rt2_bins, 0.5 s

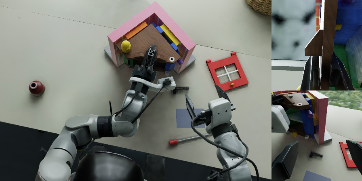R 304 -169 170, 84 46 -28, 48 -88 1, 79. L 395 -20 191, 99 -14 3, 3 -1 -100, 10. Camera 77 -32 936, 25 5 -97, 20 -98 0

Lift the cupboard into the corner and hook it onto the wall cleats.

0 128 128 128 128 128 128 10 129 128 121 128 128 128 254
